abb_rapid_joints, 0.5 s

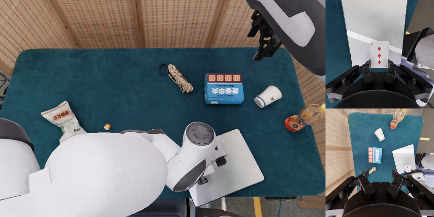R joints -22 -3 22 -109 4 105 37, 543 -240 389, -1 4 -100, -99 -12 1, 74. L joints -34 10 -23 -149 -19 157 -18, 215 -122 66, -17 -10 -98, -89 -40 19, 52. Camera 133 -20 868, 37 5 -93, 9 -100 -2
T_ROB_R: MoveAbsJ [-22.4,-3.2,21.7,-109.0,3.8,105.3,36.5], vmax, fine, tool0;
T_ROB_R: g_MoveTo 74.3;
T_ROB_L: MoveAbsJ [-34.2,10.0,-22.6,-149.4,-19.1,156.9,-18.3], vmax, fine, tool0;
T_ROB_L: g_MoveTo 52.5;

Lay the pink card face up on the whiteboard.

T_ROB_R: MoveAbsJ [-22.0,-0.5,22.4,-105.8,0.3,105.3,39.9], vmax, fine, tool0;
T_ROB_R: g_MoveTo 74.4;
T_ROB_L: MoveAbsJ [-35.1,15.3,-21.2,-148.0,-16.1,160.5,-20.2], vmax, fine, tool0;
T_ROB_L: g_MoveTo 12.4;
